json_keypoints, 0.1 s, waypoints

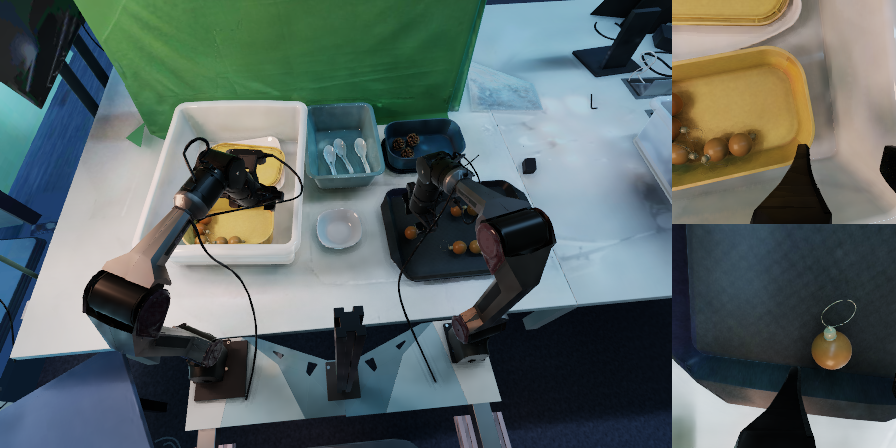R 290 -228 83, -2 0 -100, -98 -20 2, 65. L 297 160 200, 29 -13 -95, -21 -98 7, 51. Camera -179 15 893, 51 -3 -86, -7 -100 -1
{"right": {"points": [291.8, -227.8, 202.8, 331.8, -219.7, 82.1, 248.0, -236.4, 83.5]}, "left": {"points": [262.9, 175.5, 314.3, 290.0, 124.8, 203.1, 304.8, 194.3, 197.8]}}

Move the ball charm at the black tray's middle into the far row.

{"right": {"points": [291.9, -226.6, 195.6, 332.4, -217.7, 75.1, 248.3, -234.7, 76.1]}, "left": {"points": [265.7, 184.6, 309.3, 293.2, 134.2, 197.9, 307.6, 204.7, 193.0]}}
